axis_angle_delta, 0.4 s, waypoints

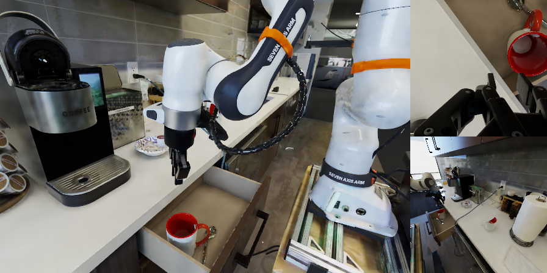R 379 309 261, 11 -6 -99, -80 58 -13, 34. Camera 72 659 590, 49 -77 -40, -83 -56 6

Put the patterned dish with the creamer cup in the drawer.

position: 15.3 -9.1 0.7; rotation: -0.46 -0.57 0.68 10.5; gripper: 3.4
